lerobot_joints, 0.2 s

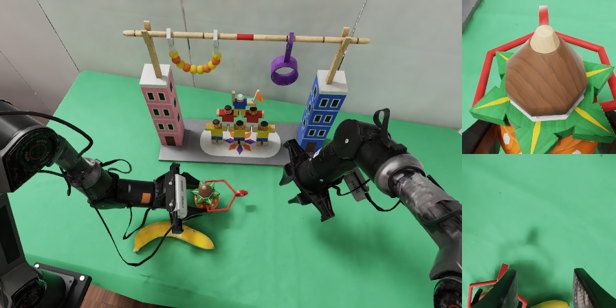R joints 21 96 -65 19 58 64, 288 -134 133, -1 32 -95, -80 -57 -18, 34. L joints -19 118 -28 52 -59 -3, 263 52 48, 30 -82 -48, -94 -34 -1, 57. Camera 10 -66 724, 49 11 -86, 21 -98 0
{"right_j1.pos": 20.7, "right_j2.pos": 96.2, "right_j3.pos": -64.7, "right_j4.pos": 18.6, "right_j5.pos": 57.5, "right_j6.pos": 64.4, "right_grip.pos": 34, "left_j1.pos": -19.3, "left_j2.pos": 118.2, "left_j3.pos": -27.6, "left_j4.pos": 52.2, "left_j5.pos": -59.0, "left_j6.pos": -2.5, "left_grip.pos": 57}

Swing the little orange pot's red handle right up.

{"right_j1.pos": 22.3, "right_j2.pos": 102.3, "right_j3.pos": -68.6, "right_j4.pos": 24.4, "right_j5.pos": 58.3, "right_j6.pos": 69.1, "right_grip.pos": 33, "left_j1.pos": -19.3, "left_j2.pos": 118.2, "left_j3.pos": -27.6, "left_j4.pos": 52.2, "left_j5.pos": -59.0, "left_j6.pos": -2.5, "left_grip.pos": 16}
